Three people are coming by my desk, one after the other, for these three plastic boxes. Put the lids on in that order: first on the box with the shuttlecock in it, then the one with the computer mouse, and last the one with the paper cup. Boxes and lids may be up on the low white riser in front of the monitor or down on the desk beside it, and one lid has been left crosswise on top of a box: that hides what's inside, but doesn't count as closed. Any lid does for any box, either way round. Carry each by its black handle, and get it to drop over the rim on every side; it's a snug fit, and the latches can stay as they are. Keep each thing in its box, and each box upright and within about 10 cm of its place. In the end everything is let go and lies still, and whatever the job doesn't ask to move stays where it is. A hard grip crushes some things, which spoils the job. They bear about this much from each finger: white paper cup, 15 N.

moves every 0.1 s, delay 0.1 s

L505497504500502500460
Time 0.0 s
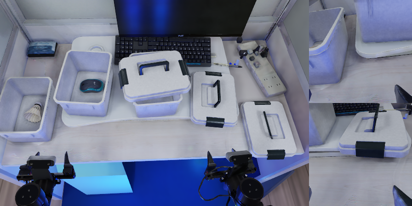C561 R562698312481531593598513515087 L420701308493527596600508505088

L509493509500505500460
L517483517501509500470
L525474524502513499489
L535467533503518499500
L541464538503521499500
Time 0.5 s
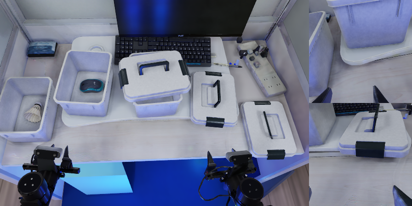C561 R562698312481531593598513515087 L428698315507531595599507490044

L545462541503523499500
L547462541502524499500
L547464541501525499500
L547466540501526499500
L548469540500526499500
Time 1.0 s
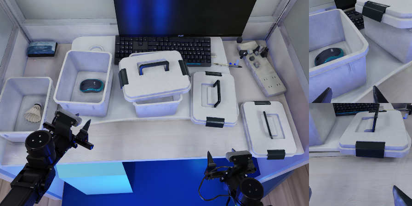C561 R562698312481531593598513515087 L451680338546531583587505451044

L548471539499526500500
L547473538499526500500
L546475537499525499500
L544478534499524499500
L541478531499523500500
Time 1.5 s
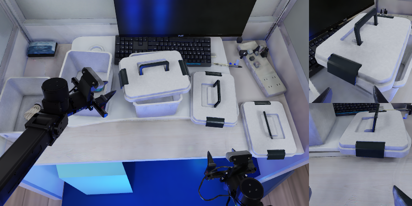C561 R562698312481531593598513515087 L471669358573531561564503423044

L536481526498520500500
L533484522498518500500
L526488516498514500500
L520490511498512500500
L513492506499508500500
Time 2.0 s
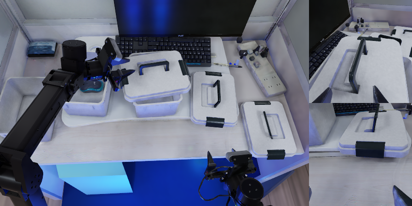C561 R562698312481531593598513515087 L487661372586532539541501409044

L509495502499506500500
L506496499499504499500
L503497497
L502497496
L502496497
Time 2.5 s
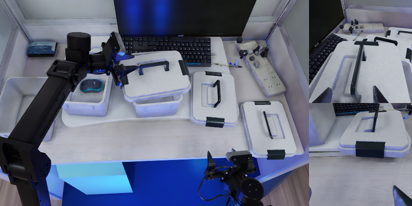C561 R562698312481531593598513515087 L490660374589532533535500406044

L502497497
L502497497
L501497497
L501497498
L500498499
L500498499
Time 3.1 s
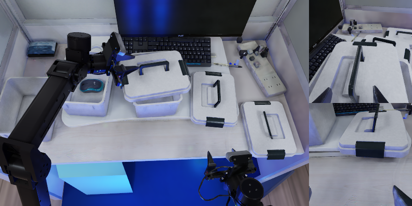C561 R562698312481531593598513515087 L490660374589532532534499406044

L500498499
L500498499
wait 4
L507504503
L515509506
L525517511
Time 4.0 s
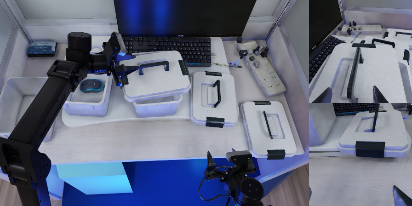C561 R562698312481531593598513515087 L492659373590531532533500406044

L530523516500500501500
L528522515
L524520512
L516514510501498500488
L511511508501498500488
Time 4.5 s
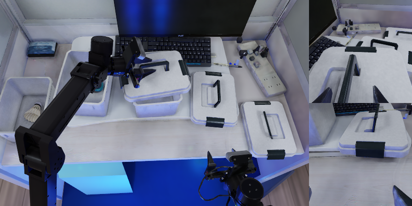C561 R562698312481531593598513515087 L505668377590532530531500405041

L504507507500498500462
L501506505500498501467
L500504504500498501483
L500504503499499501494
L500504503499499500494
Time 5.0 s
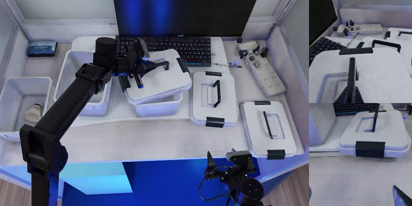C561 R562698312481531593598513515087 L507669378590531531532501405007

L499504503499499500494
L499504502
L499504502
L499503502
L499503502
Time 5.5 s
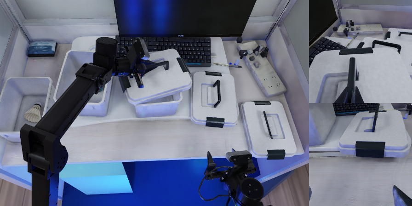C561 R562698312481531593598513515087 L507669378590531531532500405007

L498496501
L496489500500498501494
L485480496500495501494
L474472492500492500494
L473472491501492499494
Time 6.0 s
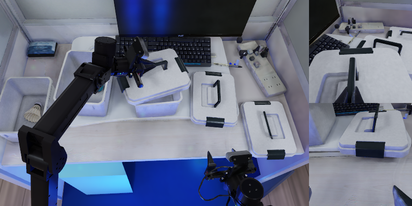C561 R562698312481531593598513515087 L503668377587535535538498408007

L479475492503493498494
L492482493503497498494
L499484496504500498494
L501484498504501498494
L501484498504501498494
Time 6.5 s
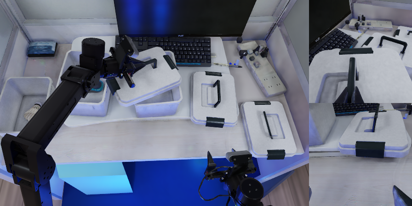C561 R562698312481531593598513515087 L497665376584535541545498411007

L501484497504502498494
L501484497504502498494
L501485497504502498494
L501489498503501498494
L501495499
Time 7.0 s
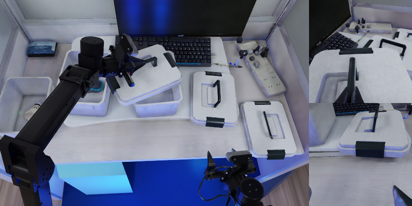C561 R562698312481531593598513515087 L497662376585533542544500410007

hold
hold
hold
hold
hold
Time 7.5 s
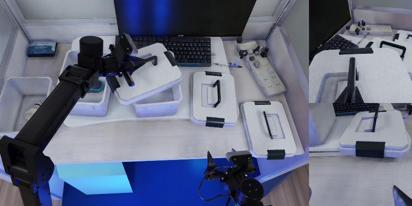C561 R562698312481531593598513515087 L497661376585532542544500410007

hold
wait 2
R505501502499500499460 L491500497500498500494
R511501503499501497460 L481501494500494500494
R518499506499500495463 L462501490500488500494
R524498509499500493482 L449500488501483500494
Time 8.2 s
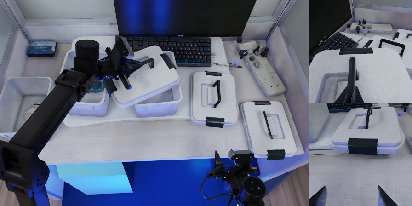C561 R566700313485535593599511512048 L492662373583532545547499412007

R532497512499499490493 L440500487501480500494
R537497514499499488500 L436500487501479500494
R543496517500499487500 L435501486500478499494
R546495518500498485500 L434501485500478499494
R552495520499499483500 L434500486500478500494
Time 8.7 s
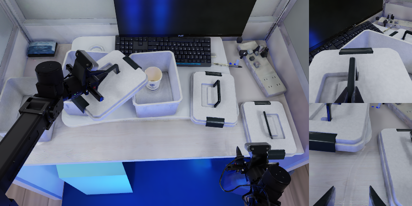C561 R586703318496544590600499505036 L463662363566532568572499431007

R556497521498500482500 L433499486500477500494
R552498519498500484500 L433499486500477500494
R545498517499499485500 L432499485499477500494
R530497512499499489500 L432500485499477500494
R520497509500499492500 L432502484498478500494
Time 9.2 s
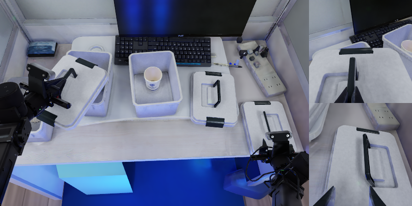C561 R610704326509550586597477503036 L431659354538530587592499460007

R510497505500499496500 L433505482498478500494
R504498502 L433506481498478499494
R500498501 L436510480498479499494
L438513478498481499494
L452521477499486500494
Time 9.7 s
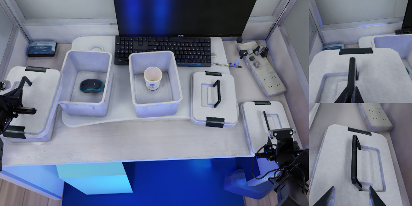C561 R614704328511550586596472504036 L399661344507531595600498494007

L465526478500491500494
L481531480
L490533481500500501494
L497526487500502501494
L498518492500503502494
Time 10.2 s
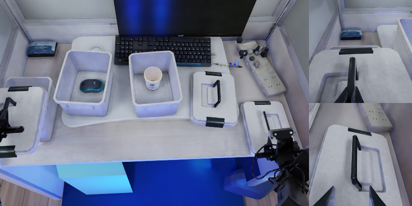C561 R614704328511550586596472504036 L388675333497532595600496504007

L498507497
L498503499
L497502500
L497503500
L497504501
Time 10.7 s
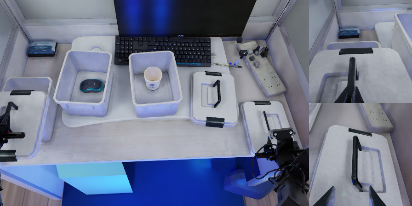C561 R614704328511550586596472504036 L388677332500531595600498501007

L497504501
L497503500
L498502500
L498502500
L499501500
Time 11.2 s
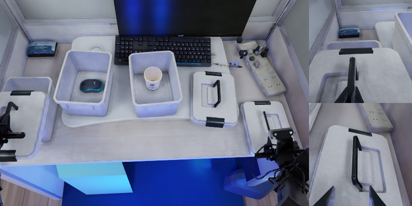C561 R614704328511550586596472504036 L388677332499531595600498501007

hold
hold
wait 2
R502504508 L499500511
R505509517 L498499523501500501494
R503514525 L497496537503499503494
